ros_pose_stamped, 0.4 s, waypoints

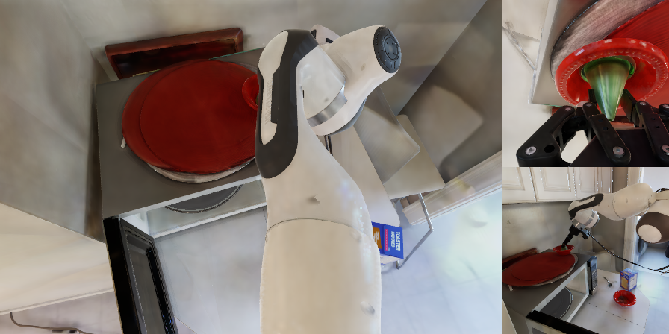R 839 40 387, 51 39 -76, -60 80 1, 37. Camera 344 131 923, 45 -3 -89, -7 -100 0
pose: {position: {x: 0.8385, y: 0.0397, z: 0.3866}, orientation: {x: -0.296, y: 0.891, z: 0.113, w: 0.327}}
gripper: {position: 0.0368}

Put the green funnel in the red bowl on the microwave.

pose: {position: {x: 0.8418, y: 0.0415, z: 0.3877}, orientation: {x: -0.303, y: 0.885, z: 0.116, w: 0.335}}
gripper: {position: 0.0003}
